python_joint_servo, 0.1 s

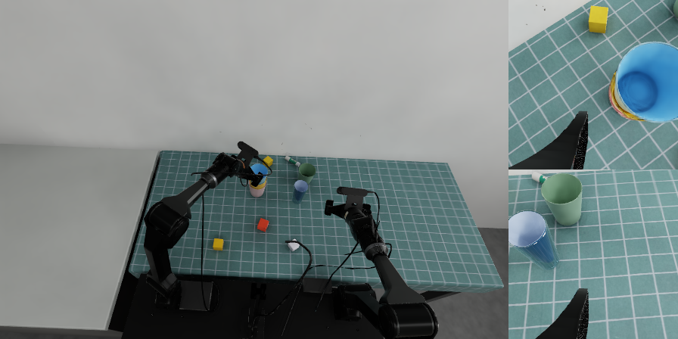R joints 6 61 -33 -15 21 20, 297 -292 208, 70 -4 -71, -5 -100 0, 99. L joints -30 102 -86 0 42 4, 417 59 201, 45 -32 -83, -57 -82 0, 99. Camera -184 27 1086, 57 1 -82, 6 -100 3
right.servo_j([0.101, 1.060, -0.576, -0.259, 0.375, 0.346])
right.gripper.move(0.099)
left.servo_j([-0.528, 1.785, -1.496, -0.004, 0.732, 0.070])
left.gripper.move(0.099)

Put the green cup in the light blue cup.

right.servo_j([0.205, 1.392, -0.864, -0.341, 0.408, 0.485])
right.gripper.move(0.100)
left.servo_j([-0.453, 1.502, -1.157, 0.008, 0.597, 0.043])
left.gripper.move(0.100)
